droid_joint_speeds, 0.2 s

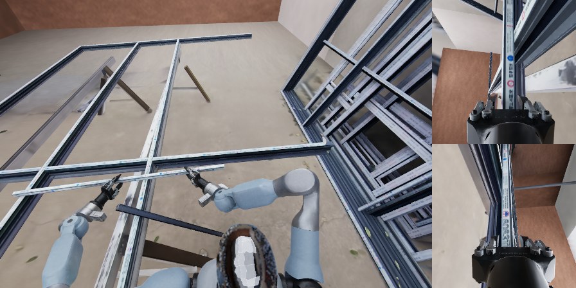R joints -119 -81 87 109 50 -29 36, 533 246 849, 69 71 -13, 15 4 99, 45. L joints -3 19 47 -85 -6 -39 -8, 496 604 837, 95 -27 -14, -16 -4 -99, 45. Camera -65 56 1669, 70 2 -71, 0 -100 -2

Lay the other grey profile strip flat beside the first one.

[0.09, 0.15, 0.08, 0.11, 0.10, 0.16, -0.22, 0.56, 0.05, 0.24, -0.29, -0.18, -0.25, 0.07, 0.72, 0.55]
